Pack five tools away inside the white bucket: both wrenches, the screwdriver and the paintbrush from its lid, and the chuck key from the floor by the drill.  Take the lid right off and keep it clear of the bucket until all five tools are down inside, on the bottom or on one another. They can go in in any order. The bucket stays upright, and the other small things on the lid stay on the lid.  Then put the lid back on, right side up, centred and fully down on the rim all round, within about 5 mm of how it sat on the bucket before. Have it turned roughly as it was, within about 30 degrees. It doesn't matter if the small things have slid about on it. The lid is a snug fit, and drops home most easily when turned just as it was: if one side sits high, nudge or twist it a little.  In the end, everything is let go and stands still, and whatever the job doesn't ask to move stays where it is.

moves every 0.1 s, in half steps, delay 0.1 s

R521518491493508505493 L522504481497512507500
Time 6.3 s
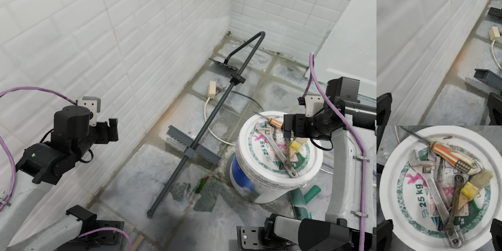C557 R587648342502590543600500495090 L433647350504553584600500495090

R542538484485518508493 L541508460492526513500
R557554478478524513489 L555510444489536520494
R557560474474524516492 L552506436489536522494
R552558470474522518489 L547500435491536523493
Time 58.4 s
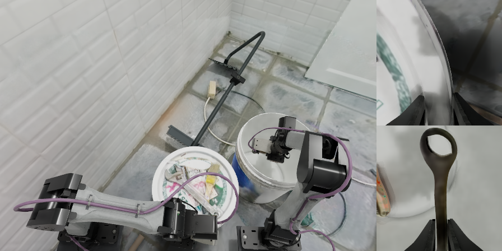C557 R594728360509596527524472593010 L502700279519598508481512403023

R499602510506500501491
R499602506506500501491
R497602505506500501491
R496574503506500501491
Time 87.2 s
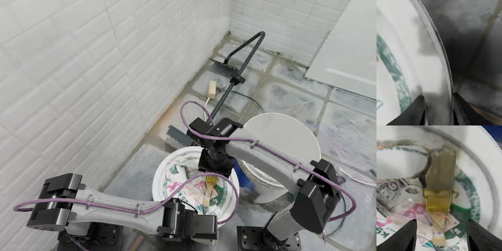C557 R523684321504600497597496474045 L502700279520598508481512403023

R501498506
R503500506
R503500504
hold
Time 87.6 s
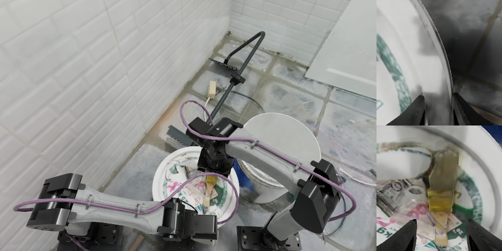C557 R523683321504600498596496474045 L502700279520598508481512403023

hold
hold
hold
R502522500
R502540498
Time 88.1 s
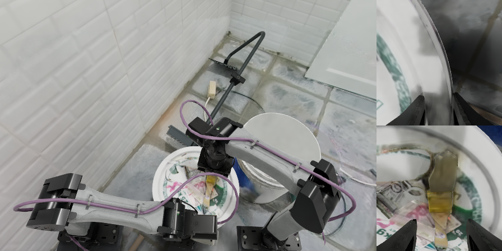C557 R523683322504600499596496474045 L502700279520598508481512403023

R503554495
R505544493
R504538497
R502534498
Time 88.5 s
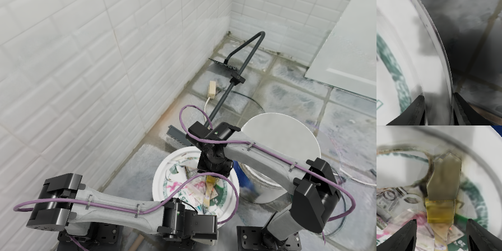C557 R523689322504600499596496474045 L502700279520598508481512403023

R505536493499500496500
R507534493
R507532493
R509532493
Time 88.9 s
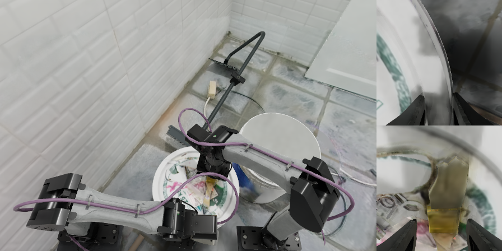C557 R523693322504600500597496474045 L502700279520598508481512403023

R509530493
R507528493
R507522493
R509518491
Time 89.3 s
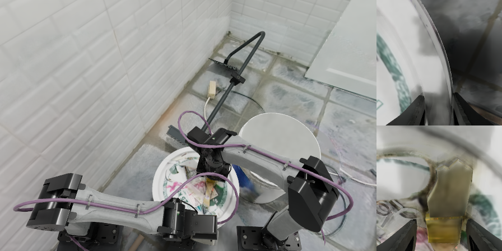C557 R523695322504600500597496474045 L502700279520598508481512403023

R509514491
R510514488
R511512490
R510512488
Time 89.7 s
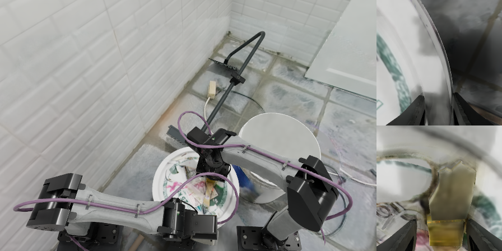C557 R523696322504600500596496474045 L502700279520598508481512403023

R509510491
R505506495
hold
hold
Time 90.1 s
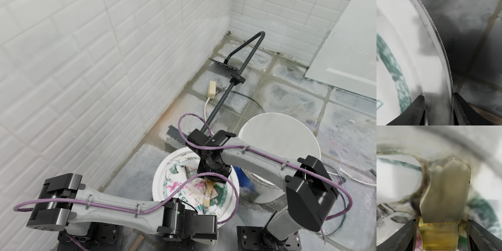C557 R524697321505600499596495474045 L502700279520598508481512403023

hold
R500500500500500500460
R500500500500500500460
R500500498500500500468
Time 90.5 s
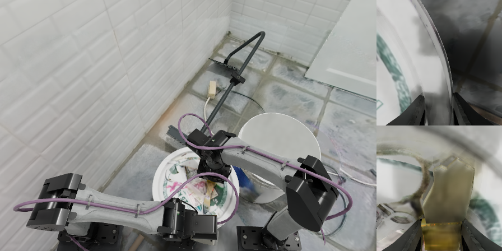C557 R524697321505600499596495474033 L502700279520598508481512403023

R500500498500500500468
R500500500500500500468
R500472498
R500444498
R500418498
R498402500
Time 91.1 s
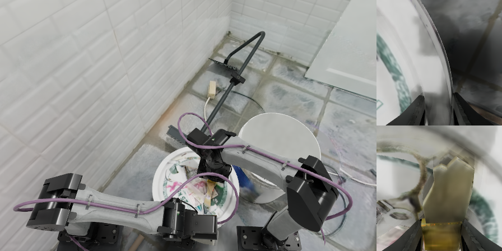C557 R524695321506600499596494474032 L502700280520598508481512403023

R503398495
R509398491
R512424488
R512452486
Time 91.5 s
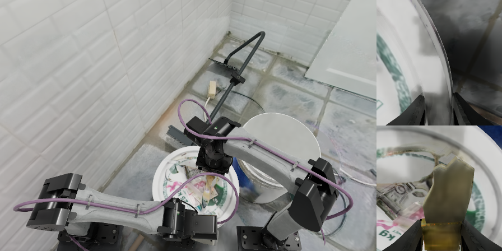C557 R522682323505600500596496474032 L502700280520598509481512403023

R514476486
R509480491
R503480495
R502480498
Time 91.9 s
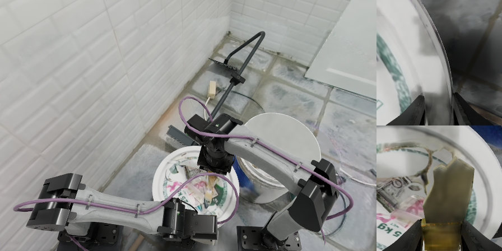C557 R524680321507600498596493474032 L502700280520598509481512403023

R500480498
R498482500
R498490500
hold
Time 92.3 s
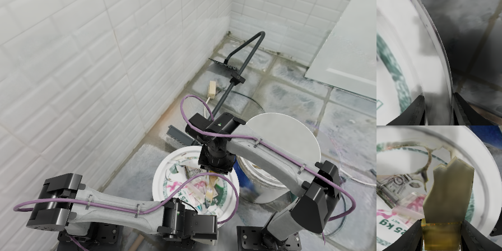C557 R524677321505600499596495474032 L502700280520598509481512403023

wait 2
R524500515503514504490
R550498527507528505490
R572496538511540508490
R581498543513546508490
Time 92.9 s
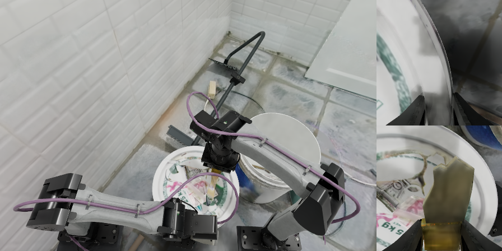C557 R528676323504600501594497467032 L502700280520598509481512403023

R577500544513544508490
R575504546513544506490
R576504548515544506490
R576504548515544508490
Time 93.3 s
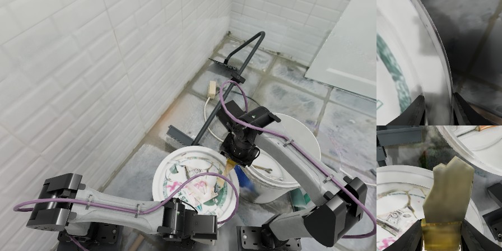C557 R542674330500600507581504442032 L502700280520598509481512403023

R576504548515544508490
R576502550515544508490
R574504550515542508490
R574504550515542508490
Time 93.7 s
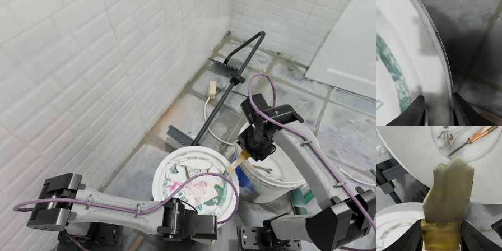C557 R554672335499599513566511426032 L502700280520598509481512403023

R572504550518542510490
R572502550518542510490
R570500551518542512490
R570500553518542512490
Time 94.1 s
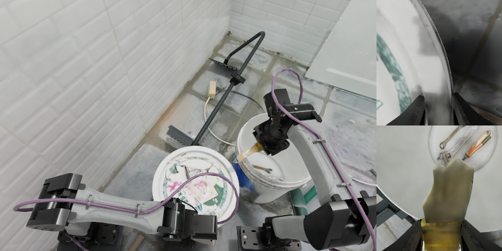C557 R567672342501598520546517413032 L502700280520598508481512403023

R570498555518544514490
R571498561518544512490
R572500565520544511490
R574498568522544511490
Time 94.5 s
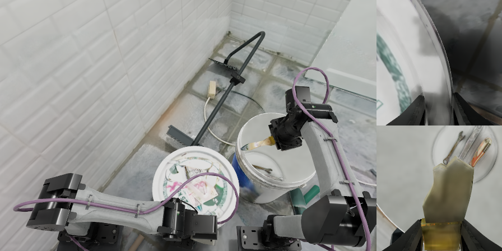C557 R579671347503597526523524406032 L502700279520598508481512403023

R572512566522542511490
R570526567522540511490
R553552559520532509490
R539576547515524508490
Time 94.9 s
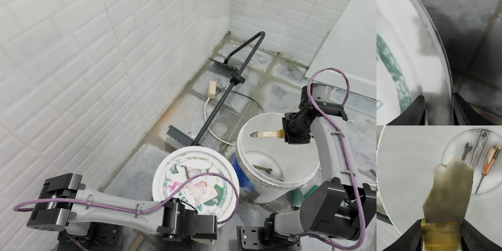C557 R590673353506595532500532405032 L502700279520598508481512403023

R521594533511514507490
R514598528509508505490
R510596529510504503490
R510594529512504500490
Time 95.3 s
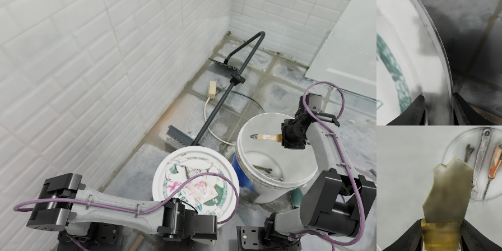C557 R593688355506594532492533406032 L502700279520598508481512403023

R510594529512504500490
R510594527512504500490
R510594527512502500490
R510594525512502500490
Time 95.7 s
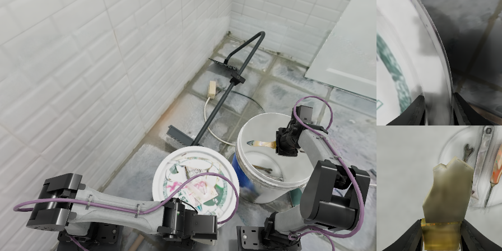C557 R593701355506594533490533406032 L502700279520598508481512403023

R510594525512502500490
R510594525512502500490
R509592523512502500490
R509592521512502500490
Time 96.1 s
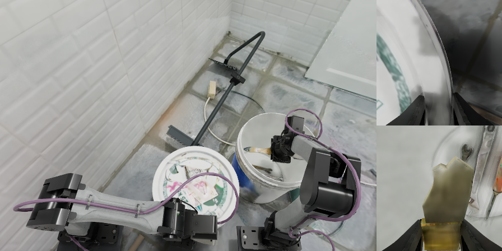C557 R593715355506594533489533406032 L502700279520598508481512403023

R509592519512504500490
R507592519512504500490
R506592517512504498490
R506592517512502498490
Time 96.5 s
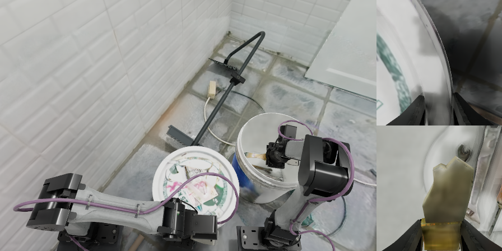C557 R593730356506594533488533406032 L502700279520598508481512403023

R508590515512502498490
R508590513512502498490
R508560511512502498490
R505554509512502498490
